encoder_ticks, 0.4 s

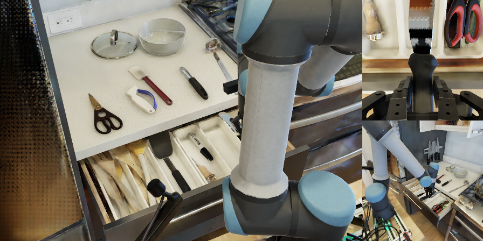R joints -210 -79 133 -135 -95 -29, 375 -87 30, -19 0 -98, -1 -100 0, 25. Camera -374 508 982, 65 -32 -69, -44 -90 0
-340,1154,3565,508,964,1717,25

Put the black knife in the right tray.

-332,1211,3559,465,961,1726,0
